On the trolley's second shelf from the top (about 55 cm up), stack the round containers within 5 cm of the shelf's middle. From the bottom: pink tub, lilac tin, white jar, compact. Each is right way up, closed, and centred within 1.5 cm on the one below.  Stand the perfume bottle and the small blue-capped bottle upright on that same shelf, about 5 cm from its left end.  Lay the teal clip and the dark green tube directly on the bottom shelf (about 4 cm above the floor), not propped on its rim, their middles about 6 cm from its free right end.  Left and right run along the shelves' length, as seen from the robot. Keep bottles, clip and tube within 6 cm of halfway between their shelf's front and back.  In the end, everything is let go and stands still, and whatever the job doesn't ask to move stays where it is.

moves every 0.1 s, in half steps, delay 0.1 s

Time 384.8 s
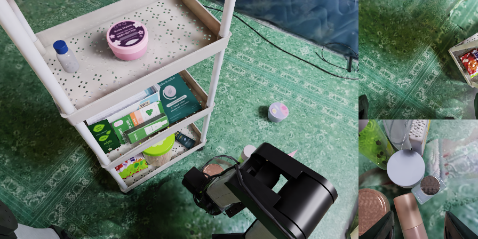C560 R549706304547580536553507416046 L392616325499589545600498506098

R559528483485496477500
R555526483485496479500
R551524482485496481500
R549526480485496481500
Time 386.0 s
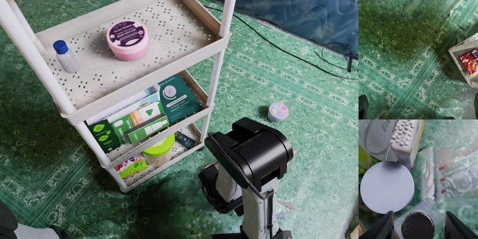C560 R558716306551579535554502416046 L392616325499589545600498506098

R504502492
R506502490
R509502488494500498500
R509502486494500496500
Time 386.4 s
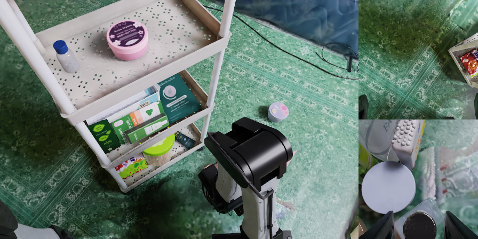C560 R557716306550579535554503416046 L392616325499589545600498506098

R507502486494500496500
R509502488494500496500
R506502490
R509502488494500498500
R509502488494500498500
R509502488494500496500
R507502488494498496500
R507502488494500496500
R509502488494500496500
R506502490
R508502490494500498500
R509502488494500498500
R509502488494500496500
R507502488494498496500
R507502488494500496500
R509502488494500496500
R508502490
R506502490494500498500
R509502488494500496500
R507502488494500498500
R506502490494500498500
R506502490494500498495
R506502490494500498495
R506502490494500498490
R506502490494498498490
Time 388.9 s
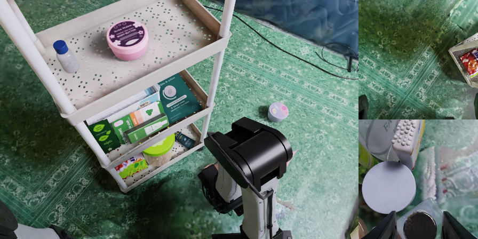C560 R557716306550579535554503416040 L392616325499589545600498506098

R504502490496498498490
R504500492496500498490
R506500490496500498490
R506500492496500498490
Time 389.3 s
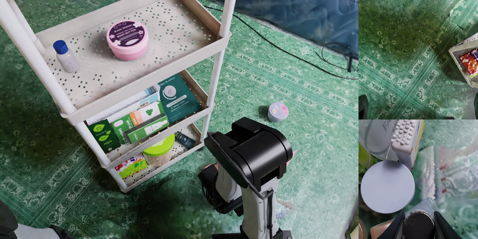C560 R558716306551579535554502416025 L392616325499589545600498506098

R504500494498500498490
R504500494498500498495
R504500494498500498495
R504492490500500498495
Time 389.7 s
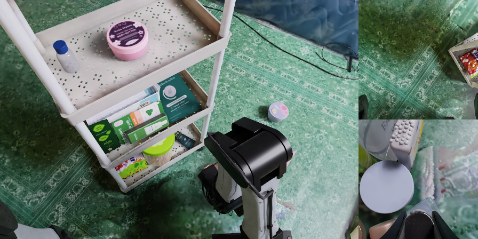C560 R558716306551579535554502416023 L392616325499589545600498506098

R503484486502500498505
R503476484
R505472484
R507470480
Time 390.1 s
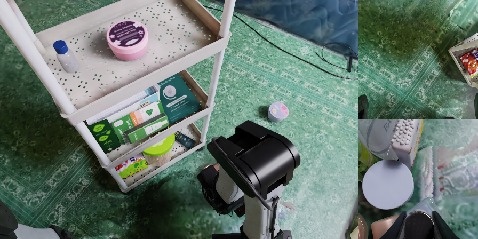C560 R557714305550579535555502416023 L392616325499589545600498506098

R507470480
R513470479502504498500
R517472477502508498500
R535468482498516494500
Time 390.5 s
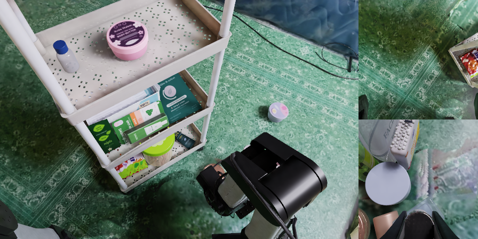C560 R557709303550579534554502416023 L392616325499589545600498506098

R551466488494524492500
R574466498495536488500
R586466508495540486500
R597474513495540486500
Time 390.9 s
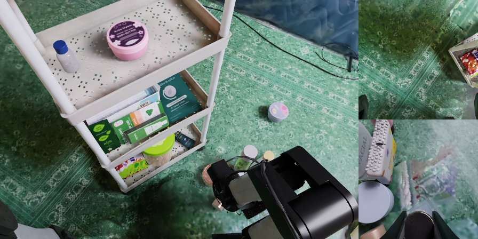C560 R566705300557579522538498408023 L392616325499589545600498506098

R606480509493540486500
R612488511492538490500
R613494516492538496500
R623500516494536496500
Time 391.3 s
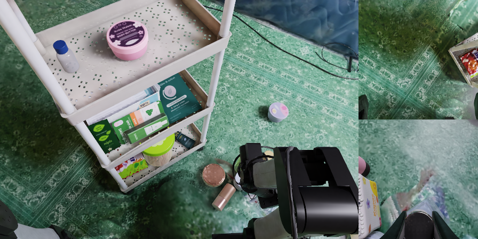C560 R585702302562578503506498400023 L392616325499589545600498506098

R631506516498534498500
R623518516500528500500
R612526511500522502500
R580538510500514504500
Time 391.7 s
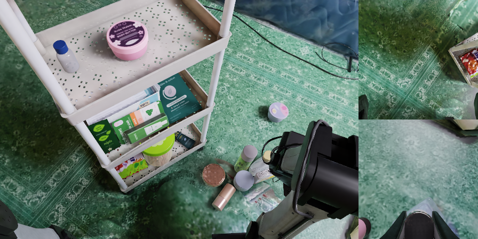C560 R604704305562578493486503401023 L392616325499589545600498506098

R556546507500508504500
R526542505
R506534500498498500500
R502520500
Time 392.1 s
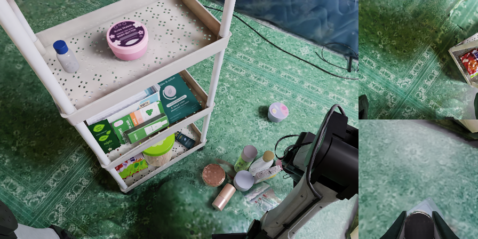C560 R612710307561579492481505402023 L392616325499589545600498506098

R500512496
R497512488492500502500
R496510490494500502500
R498510490494500502500
R498510490494500502500
R496510490494500502500
R496510490494500500500
R496510490494500500500
R498510490494500502500
R499510488494500502500
R498510490494500500500
R496510490494500500500
R498510490494500500500
R499510488494500500500
R499510488494500500500
R499510488494500500500
R498510490494500500500
R497510488494500500500
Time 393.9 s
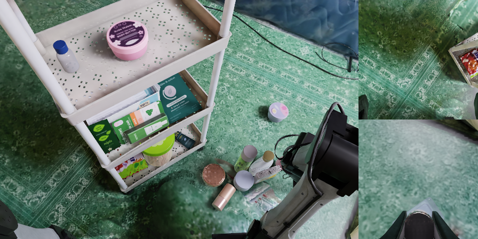C560 R612711308561579493481506402023 L392616325499589545600498506098

R496508490494500500500
R498506490
R498506490
R498504490
R500504490
R500504490
R501510486494502500500
R501514484494502500500
R503518482492502500500
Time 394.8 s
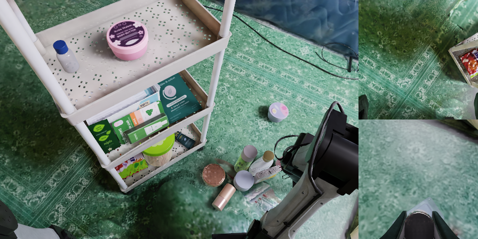C560 R612712308561579493481505402023 L392616325499589545600498506098

R503516480492502500500
R503518480492502500500
R505518484494502498500
R505518482494502498500
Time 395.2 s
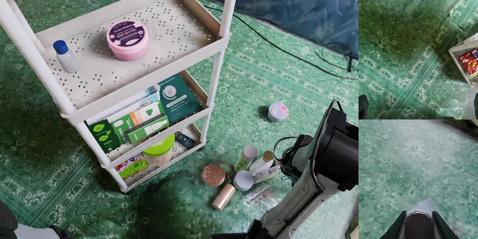C560 R612714307561579492481505402023 L392616325499589545600498506098

R501518482494502502500
R495518480494502504500
R493520482494502506500
R489522483496500506500
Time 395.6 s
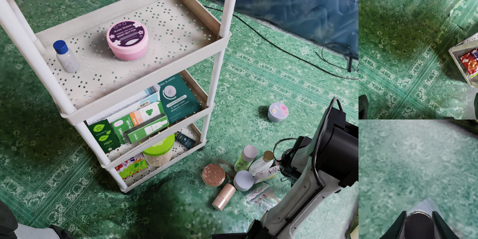C560 R612716307560579492481504402023 L392616325499589545600498506098

R491520486498500506500
R500500500500500500500
R500500500
hold
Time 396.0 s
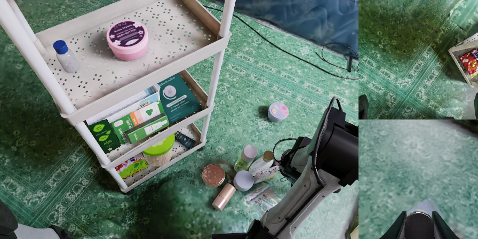C560 R612716307561579492482504402023 L392616325499589545600498506098

hold
R500500500500500500522
R500500500500500500522
R500500500500500500513
hold
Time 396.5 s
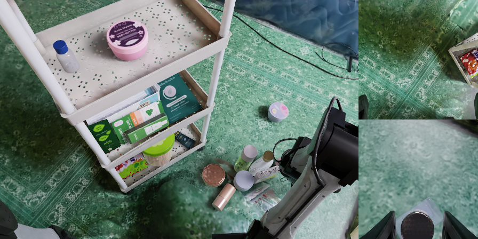C560 R612716307561579492482504402044 L392616325499589545600498506098

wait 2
R490486500
R482470501502502498500
R476450509506504496500
R473436517508506494500
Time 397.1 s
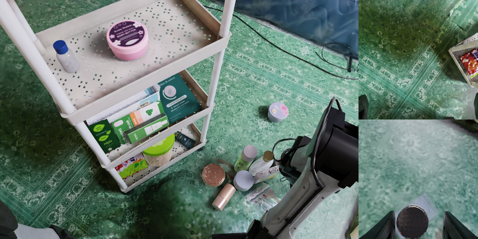C560 R610714307559580491482502402044 L392616325499589545600498506098

R464436508506498500500
R458436504506488504500
R474444497510478506500
R487460487509470512500
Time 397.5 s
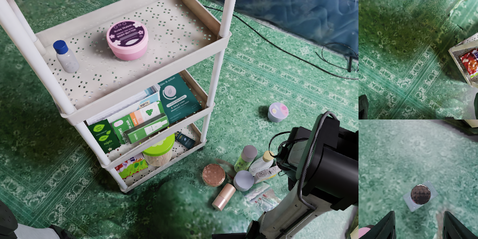C560 R605702309559580497487506401044 L392616325499589545600498506098

R495478480503456514500
R499486480501446516500
R497494482499436514500
R497498486497430512500
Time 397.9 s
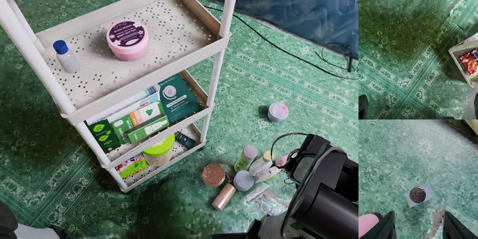C560 R606697305555583509501510401044 L392616325499589545600498506098

R495502488498426510500
R492504490500424506500
R490504492504424502500
R488504491506422500500
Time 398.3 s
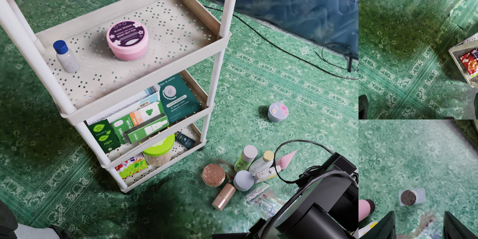C560 R609696301548584524528511405044 L392616325499589545600498506098

R484510493508422498500
R480512495510422496500
R486506499514422493500
R492500500517424489500
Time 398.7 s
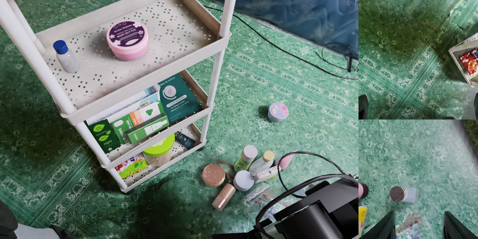C560 R611697296540583539554513417044 L392616325499589545600498506098

R494494504523426483500
R498488506527428477500
R496490506531432475500
R494490504533436474500
